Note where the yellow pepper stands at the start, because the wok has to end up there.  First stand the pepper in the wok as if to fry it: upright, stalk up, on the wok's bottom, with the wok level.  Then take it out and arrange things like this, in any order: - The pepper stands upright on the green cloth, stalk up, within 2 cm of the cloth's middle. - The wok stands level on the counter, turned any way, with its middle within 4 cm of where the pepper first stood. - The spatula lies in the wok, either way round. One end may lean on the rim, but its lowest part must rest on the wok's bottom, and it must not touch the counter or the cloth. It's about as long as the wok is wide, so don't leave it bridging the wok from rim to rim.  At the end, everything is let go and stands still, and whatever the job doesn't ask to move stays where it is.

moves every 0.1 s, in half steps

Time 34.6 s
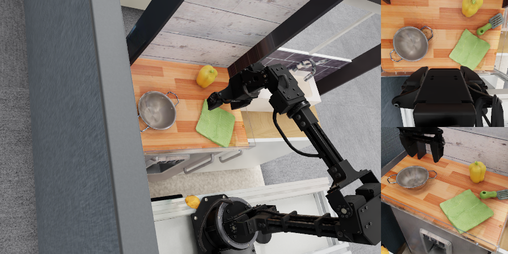C552 R598639338504599510403506477056

R508510528505494504500
R517518554508488506500
R523522569510488506500
R517518548505494504500
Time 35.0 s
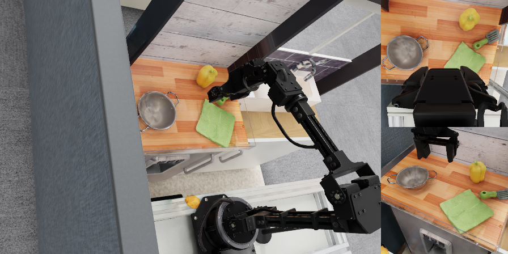C552 R601643346501599515405506469056

R515514550505492507500
R516516561509488511500
R523522569511488509500
R518516550506492505500
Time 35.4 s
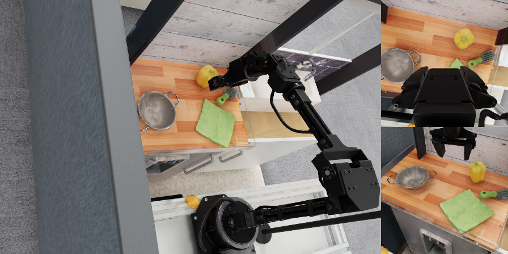C552 R604647357495598521408504461056

R517516551506494505500
R515518563509488508500
R519520564509488508500
R518516552506492508500
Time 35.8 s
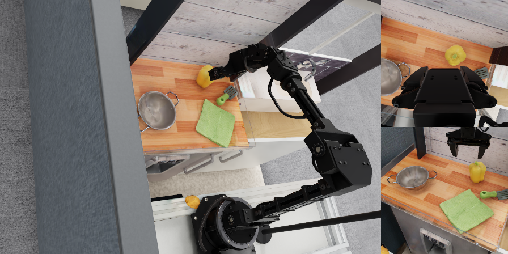C552 R606651368488596526412502453056

R515514541505494507500
R513512534506494505500
R511510530505496504500
R508506525503496503500
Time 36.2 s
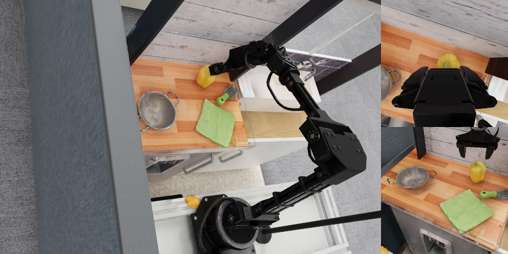C552 R608654374485595528414501450056

R504502520
R502504513505498504500
R502508507505496504500
R502510504
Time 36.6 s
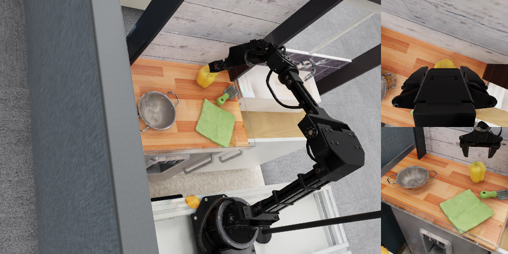C552 R608655376483593532415502448056

R502512501502498504500
R503516500
R503510500
hold
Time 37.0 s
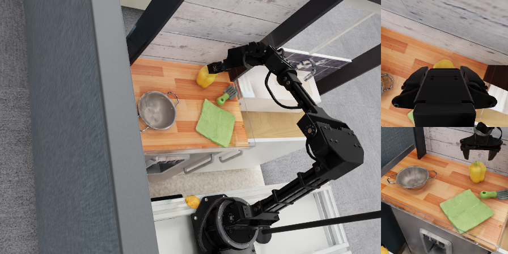C552 R609657377482593532415502447056

hold
hold
R502520501
R502536504
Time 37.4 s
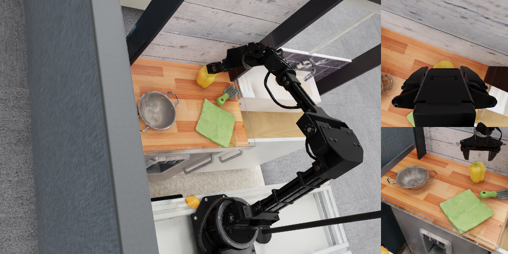C552 R608658377481593533415502447056

R504538501
R501532498
R500526500
R500524497
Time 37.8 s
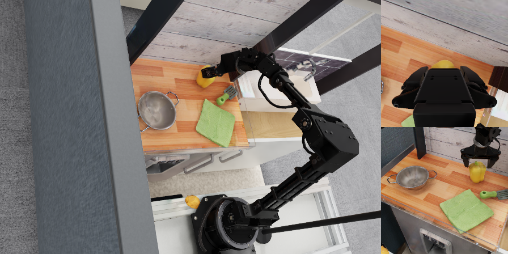C552 R609664377481593532415501447056

R501520498
R501518498
R500516500
R501516498
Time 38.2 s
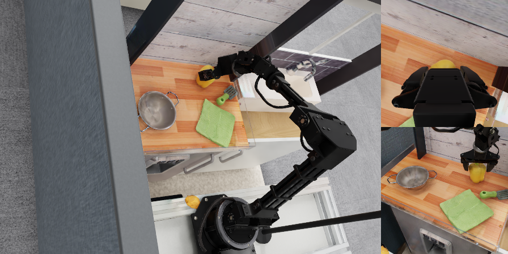C552 R609668377481593532415501447056

R501516498
R500510497500498500492
R501504498500498500492
R501502498499500502484
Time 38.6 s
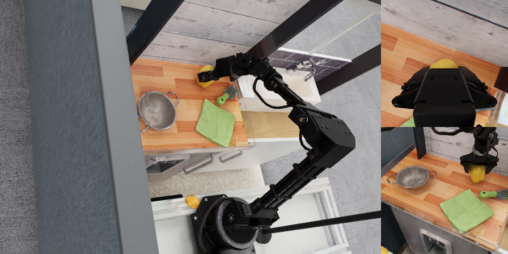C552 R609669377481593532416501446049

R503500500499500502484
R501500498500500500484
R500500500500500500484
R503500500499500502492
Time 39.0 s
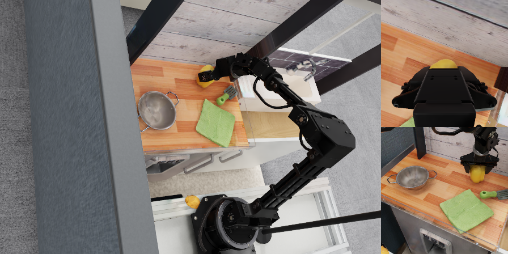C552 R609669377481593532416501446047

R498500499499500502492
R500500500500500500492
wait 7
R500470500
R499440502
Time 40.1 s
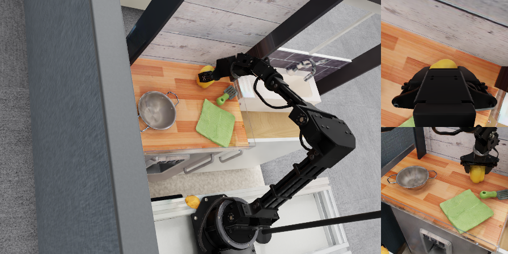C552 R609669376480593530416499446047

R490442494
R481442494506502500490
R464460475
R448476459
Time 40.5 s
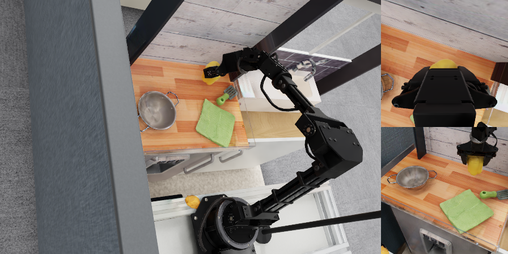C552 R606661373481593530414499448047

R451484461
R451488459
R447488455
R441488449
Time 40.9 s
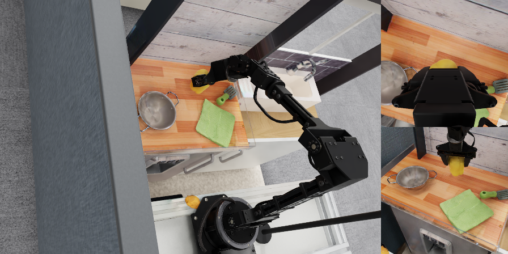C552 R597660364481594529414499448047

R438486450506496500490
R439488448
R439490448
R441488449
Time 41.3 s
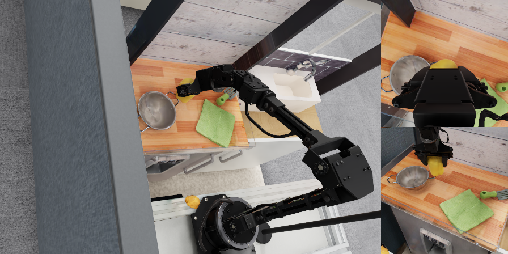C552 R586659354482594530414500448047

R445490453
R451490461
R462492468
R473492477
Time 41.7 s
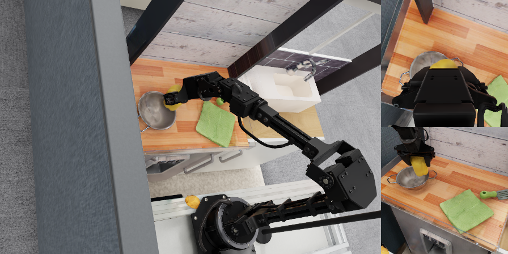C552 R578658347482594530415501448047

R477496483
R479498485
R482500484
R488498490
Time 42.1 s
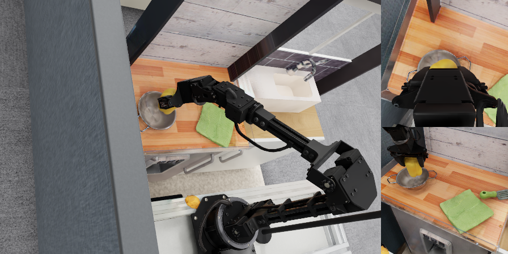C552 R576659345482594530415501447047

R491502495
R494506498
R495512496
R495514496
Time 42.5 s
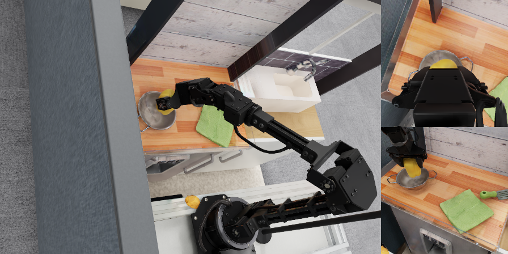C552 R575659344481593532415501447047

R495508496
R497504497
hold
hold
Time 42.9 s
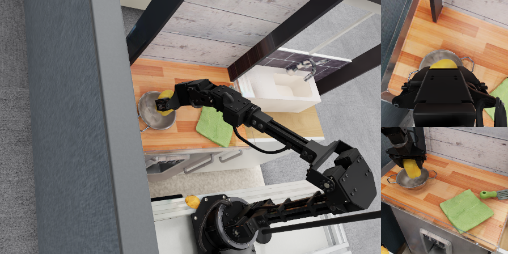C552 R574660344481593532415501447047

hold
hold
hold
hold
R498514496
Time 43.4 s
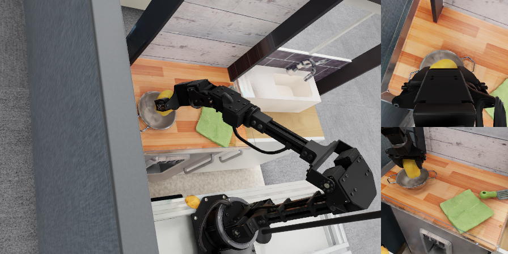C552 R574660344481592533415501447047

R495524496
R497524495
R498520496
R498516499
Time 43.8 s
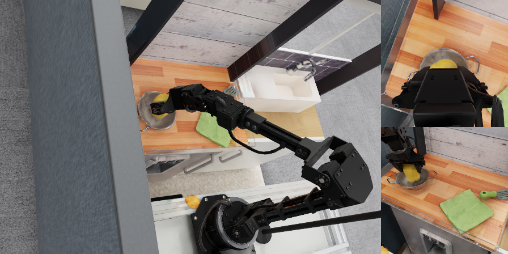C552 R573664343481592533415501447047

R500516500
R501516498
R503516500
R502516501
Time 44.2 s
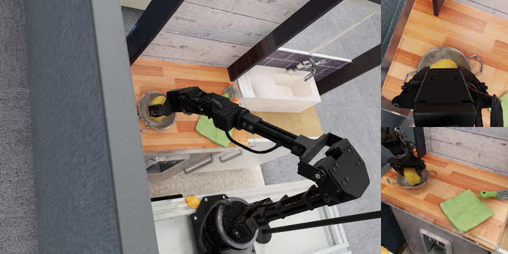C552 R573667343481593533415501447047

R500510500498500499514
R501504498498500499509
R503500500500500500507
hold
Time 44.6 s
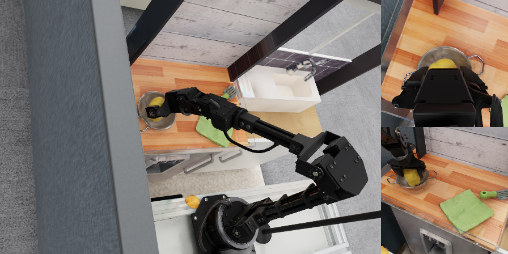C552 R573669343481593532415501447055

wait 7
R497472500
R496446499
R493426505
R488418508
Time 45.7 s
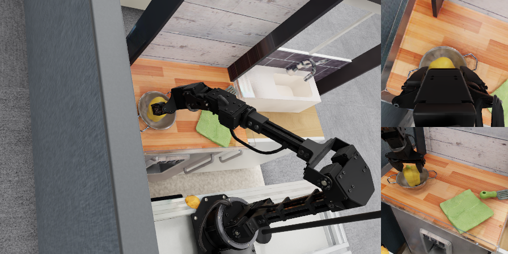C552 R574661343483594531415502448055

R490448505
R493476502
R497492500
R497494500
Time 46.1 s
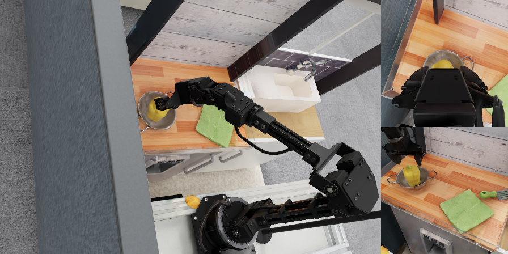C552 R574657343482593532415502447055

R496494502
R494492500
R496494502
R497496500
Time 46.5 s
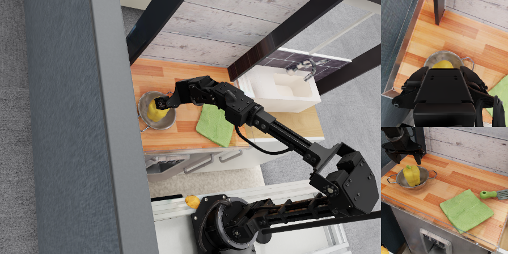C552 R573656343482593532415502447055

hold
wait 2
R506528502
R513558503
R513568500
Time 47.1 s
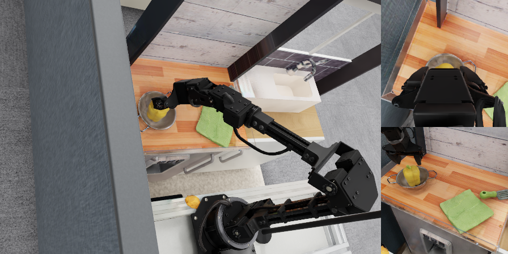C552 R572659344479592534416501446055

R512566495494502498500
R510548498
R510538495495502496500
R508524496
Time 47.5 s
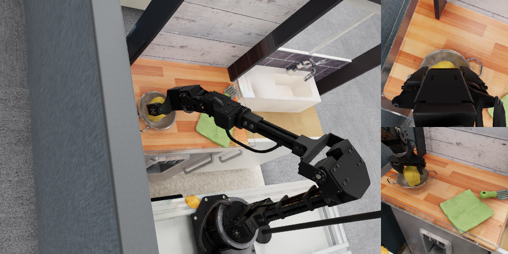C552 R573666344479592533416500446055

R507518495
R507514498498502499492
R507512498498500499492
R507512495498500496484
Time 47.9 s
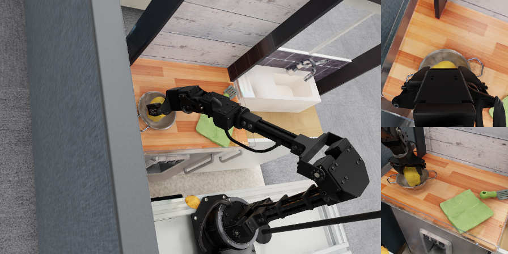C552 R573667344479592533416500446049

R510512495498502496484
R508512496497502497484
R507510495497500497484
R505508497498500499492
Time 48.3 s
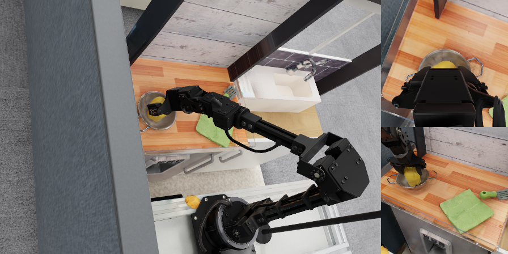C552 R573667344479592533416500446047

R503506497498502499492
R501484496498502499492
R498460496
R493442496
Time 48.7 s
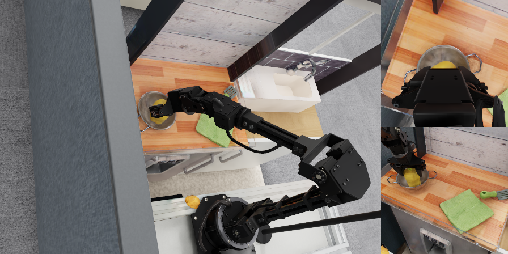C552 R575666342483594530416501446047

R486430501
R485444508506500505490
R489470507505500504490
R492484504
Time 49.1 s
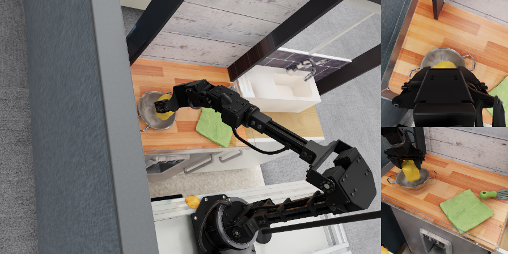C552 R574660343483594531415502447047

R490484505
R490486505
R492486504
R496490502
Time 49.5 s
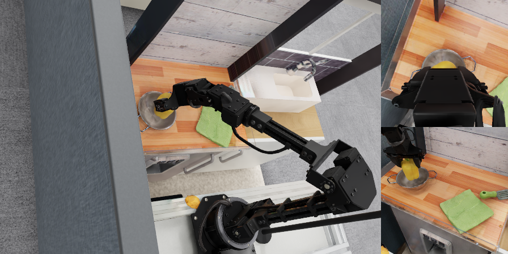C552 R573659343483593531416502446047

R496492502
R497496500
hold
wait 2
R502490501
